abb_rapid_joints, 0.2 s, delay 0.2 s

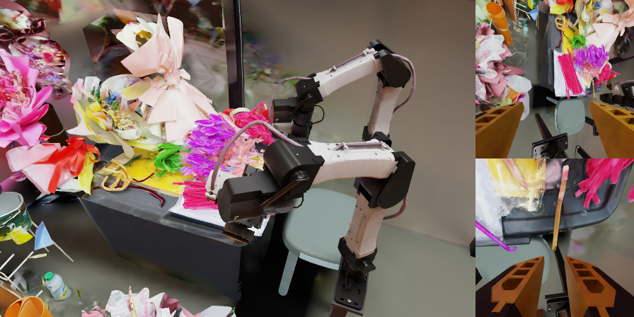R joints 25 92 64 -61 11 22, 264 -139 88, 8 -15 -98, 5 -99 16, 27. L joints 43 92 109 -94 40 30, 288 351 320, 56 -35 -75, 1 -90 43, 94. Camera 99 824 931, 27 -68 -68, -93 -36 -1
T_ROB_R: MoveAbsJ [24.8,92.1,63.8,-61.0,10.5,21.7], vmax, fine, tool0;
T_ROB_R: g_MoveTo 27.3;
T_ROB_L: MoveAbsJ [43.0,92.1,108.6,-93.7,40.1,29.9], vmax, fine, tool0;
T_ROB_L: g_MoveTo 94.0;

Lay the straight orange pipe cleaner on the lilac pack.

T_ROB_R: MoveAbsJ [23.6,93.0,59.9,-57.3,9.2,23.9], vmax, fine, tool0;
T_ROB_R: g_MoveTo 26.8;
